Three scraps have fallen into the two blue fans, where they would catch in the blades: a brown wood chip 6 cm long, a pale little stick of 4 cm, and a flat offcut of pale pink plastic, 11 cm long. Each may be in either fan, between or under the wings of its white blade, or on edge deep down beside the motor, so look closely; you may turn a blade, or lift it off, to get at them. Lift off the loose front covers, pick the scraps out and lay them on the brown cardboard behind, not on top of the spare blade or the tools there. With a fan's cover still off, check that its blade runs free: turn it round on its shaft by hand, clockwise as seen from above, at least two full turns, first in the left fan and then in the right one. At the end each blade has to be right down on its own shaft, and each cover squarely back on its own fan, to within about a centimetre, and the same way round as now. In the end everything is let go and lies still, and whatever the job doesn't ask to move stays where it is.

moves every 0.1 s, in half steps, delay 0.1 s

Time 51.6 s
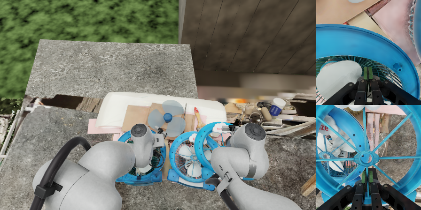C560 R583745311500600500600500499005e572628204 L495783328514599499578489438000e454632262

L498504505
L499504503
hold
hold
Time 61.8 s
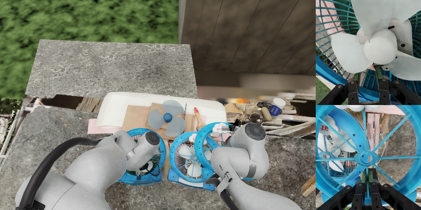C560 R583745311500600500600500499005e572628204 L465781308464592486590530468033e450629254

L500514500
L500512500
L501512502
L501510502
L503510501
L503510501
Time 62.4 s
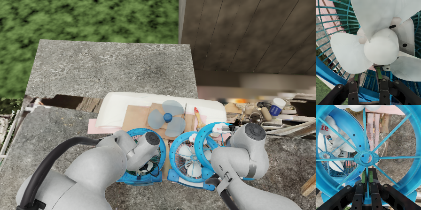C560 R583745311500600500600500499005e572628204 L465782308463592485589531467033e450629254

L503508501
L500506500
hold
hold
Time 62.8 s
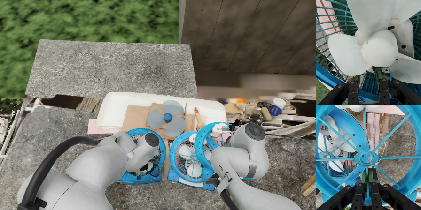C560 R583745311500600500600500499005e572628204 L465783308464592486590530468033e450629255

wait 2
L498500501
L498502501
L498504501
L498504501
L500504500
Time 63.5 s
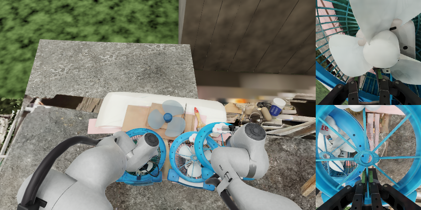C560 R583745311500600500600500499005e572628204 L465783308464592486590530468033e450629255

hold
L500502500498500501484
L500502500498500501484
L500502500498500501487
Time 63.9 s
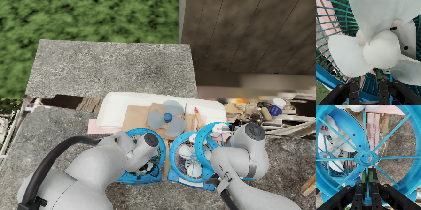C560 R583745311500600500600500499005e572628204 L464784308464592486590530468021e450629255

hold
hold
hold
L502498504
hold
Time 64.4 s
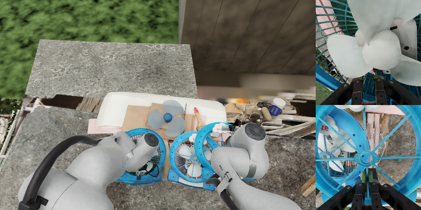C560 R583745311500600500600500499005e572628204 L464784308464592486590530468017e450629256

hold
hold
hold
L499498498500500500483
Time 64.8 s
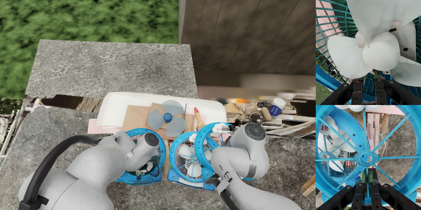C560 R583745311500600500600500499005e572628204 L465784308464592486590530468017e450629256

L499498498500500500483
L499498498500500500486
L499498498500500500494
L499498498500500500494
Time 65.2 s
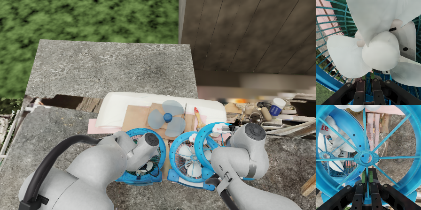C560 R583745311500600500600500499005e572628204 L465784308464592486590530468006e450629256

L499498498500500500494
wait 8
L499494498
L498490496
L498486496
L496482497
L497476495
L498472492
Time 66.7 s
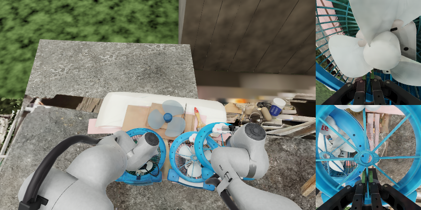C560 R583745311500600500600500499004e572628204 L464783309464592486590531468005e450629256

L502468487499502498495
L504462482
L508458477
L508452473
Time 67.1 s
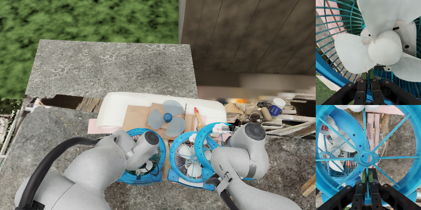C560 R583745311500600500600500499004e572628204 L464780309463592486590531468003e449628253

L507440467
L507430459
L508422457
L508416452
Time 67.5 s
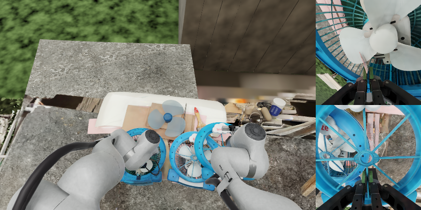C560 R583745311500600500600500499004e572628204 L465773308463592486590531468003e447627245

L507412455
L505412456
L504404461
L504400466
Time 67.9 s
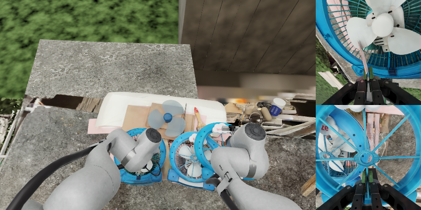C560 R583745311500600500600500499004e572628204 L465763305462592486589532469002e444625235

L504396470
L507396476499502494498
L509424479499502494498
L510454481497504495498
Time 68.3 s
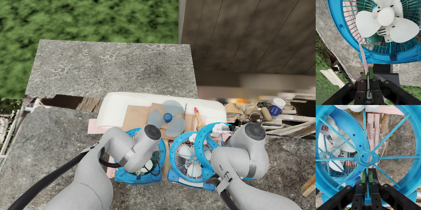C560 R583745311500600500600500499004e572628204 L465747304462592487589532469002e439626223

L510480481497504495498
L512492480494504494498
L512496480494502494498
L512496480494502494498
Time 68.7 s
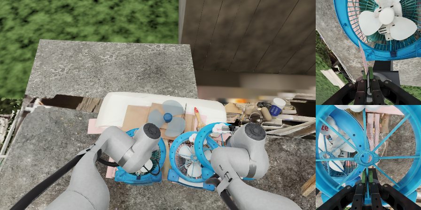C560 R583745311500600500600500499004e572628204 L465745303463592487589532469002e438626220

L507496484
L504496491
L501496493
L498498496
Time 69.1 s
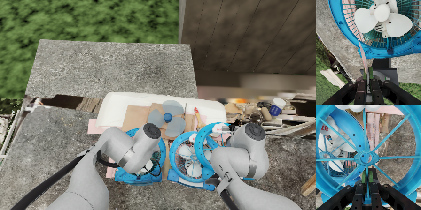C560 R583745311500600500600500499004e572628204 L466745302464592486590530467002e438626219

L496502497
L497502499
L497504499
hold
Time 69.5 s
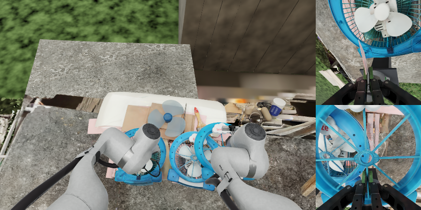C560 R583745311500600500600500499004e572628204 L466744301464592486590529467002e437626218

hold
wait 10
L500502530499500489498
L497504557497502479498
L494504581496502468498
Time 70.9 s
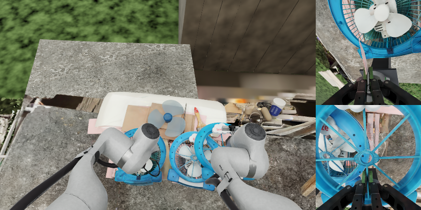C560 R583745311500600500600500499004e572628204 L466745302467593486590527467002e437626219

L491506596494500464498
L492506593493500467498
L492510598491500466498
L496510600491502464498
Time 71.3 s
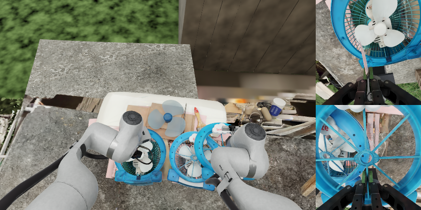C560 R583745311500600500600500499004e572628204 L465744314484598486594510466002e436626223

L497512598492502468498
L494512601491502466498
L493514604491502466498
L493514600492502468498
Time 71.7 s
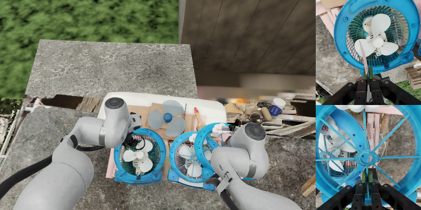C560 R583745311500600500600500499004e572628204 L464744326503599483593491465002e437625233

L492516605492502468498
L493516607492502465498
L493514600492502468498
L490514599489504467498
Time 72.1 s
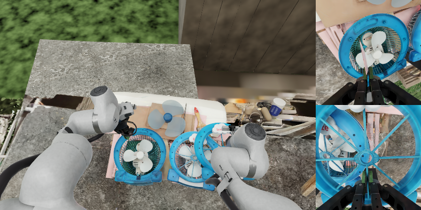C560 R583745311500600500600500499004e572628204 L463745342523596483590472465002e439627247

L492514598487504464498
L494512592488504466498
L492514598487506464498
L493514600487506464498
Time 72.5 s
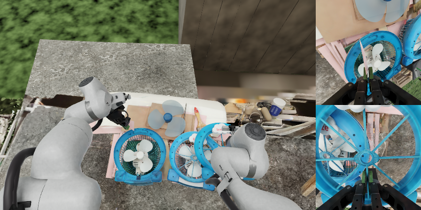C560 R583745311500600500600500499004e572628204 L462745353537591481584458465002e441630259

L495514594488506466498
L494524597488506461498
L496532596488506457498
L497532582489506463498
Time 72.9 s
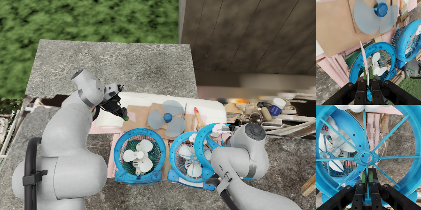C560 R583745311500600500600500499004e572628204 L461746368555581478573441466002e440638276

L497550577488506461498
L502560574489508456498
L503554560489506460498
L501568552489506460498
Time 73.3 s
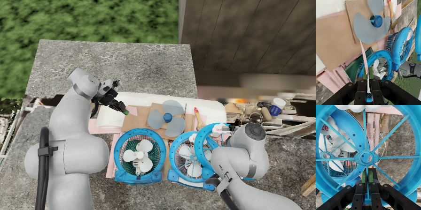C560 R583745311500600500600500499004e572628204 L460751377566571476563430466002e438648289

L502578545489506458498
L503574539489506460498
L502582538490506457498
L501586536492506456498
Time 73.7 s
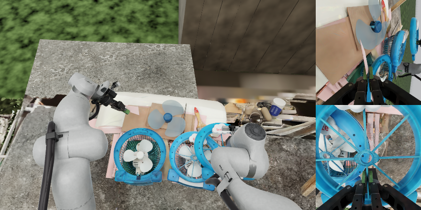C560 R583745311500600500600500499004e572628204 L460762383578557473548418468002e431664301

L501578531493506458498
L500574525493504467498
L499564519494504473498
L499552514494504481498
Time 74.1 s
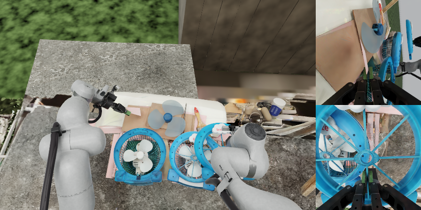C560 R583745311500600500600500499004e572628204 L460773386584546471537412469002e426678307

L500532509496504484498
L500526504496502489498
L501522502497502490498
L500520500497502490498
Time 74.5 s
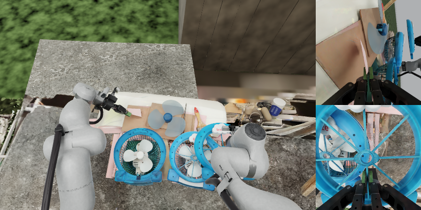C560 R583745311500600500600500499004e572628204 L460779388585543470534411469002e424687310

L499520498497500490498
L498516496495500491498
L500518496495500491498
L500518496495500491498
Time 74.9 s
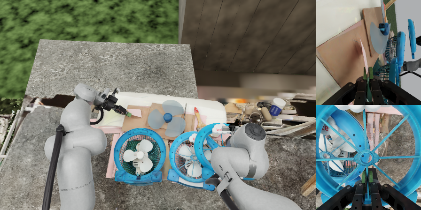C560 R583745311500600500600500499004e572628204 L460781388585543470533411468002e424688311

L501520497497500490498
L501516497497500490498
L499512498497500490498
L499510498495500491524
